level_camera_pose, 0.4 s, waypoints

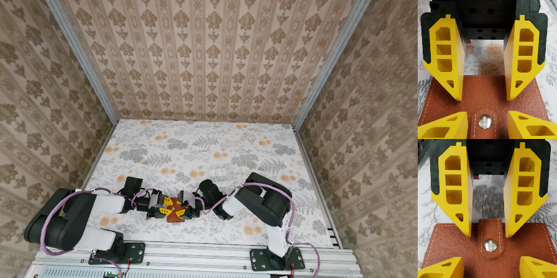R -120 805 293, -92 39 -2, -3 -1 100, 39. L -159 798 290, 92 39 1, 2 -3 -100, 28. Camera 837, 1 76 65, 100 -1 0
R470701323408539498497499600039 L460700322592539501502497400028

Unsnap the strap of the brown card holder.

R471703323409542497497501600040 L461700324580559502503499400033
